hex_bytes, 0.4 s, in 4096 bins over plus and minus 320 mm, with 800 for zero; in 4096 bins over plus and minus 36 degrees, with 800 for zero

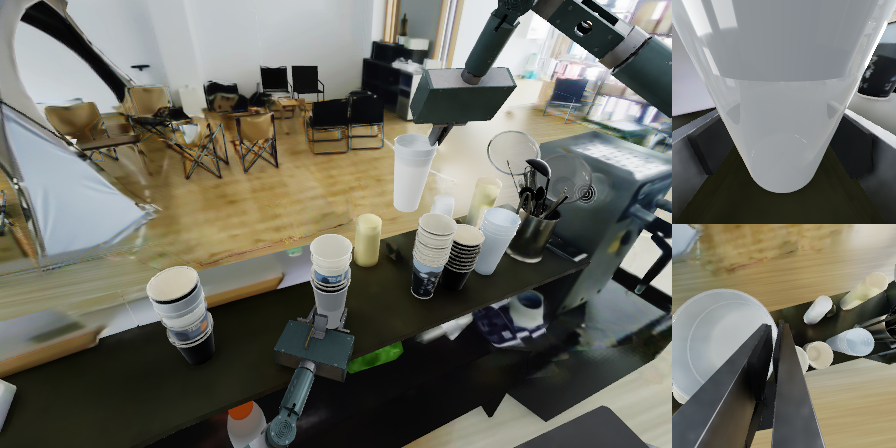R 210 234 647, -8 85 52, 99 0 16, 5. L -8 619 512, 28 7 96, 96 0 -28, 62. Base. Head -20 35. Camera 654, 0 57 82, 100 -1 0

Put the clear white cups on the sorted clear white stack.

798E278854B97B6D7EF8780080280180080080041B8008007FC800800
